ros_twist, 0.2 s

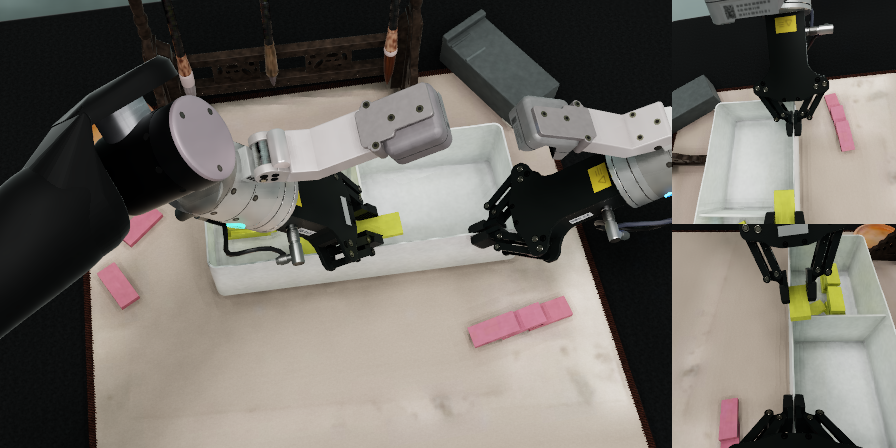R 490 -141 69, 0 76 -64, 100 0 0, 2. L 495 -37 106, 13 -58 -80, -99 -6 -11, 19. Camera 161 35 804, 44 -6 -90, -13 -99 0

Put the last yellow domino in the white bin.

right_twist: {linear: {x: 0.000, y: 0.000, z: 0.000}, angular: {x: 0.00, y: 0.00, z: 0.00}}
right_gripper: {position: 0.000}
left_twist: {linear: {x: 0.099, y: 0.089, z: -0.014}, angular: {x: 0.18, y: -0.07, z: -0.06}}
left_gripper: {position: 0.006}
